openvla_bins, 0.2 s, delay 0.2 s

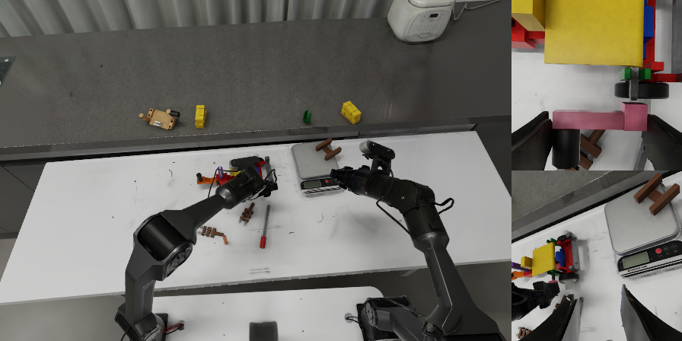R 217 15 798, -38 -15 91, 89 23 40, 29. L -19 70 972, -4 18 98, 99 -11 6, 65. Camera 933, -2 -53 -85

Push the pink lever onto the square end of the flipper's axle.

128 128 128 128 128 128 75 128 127 129 128 128 128 64
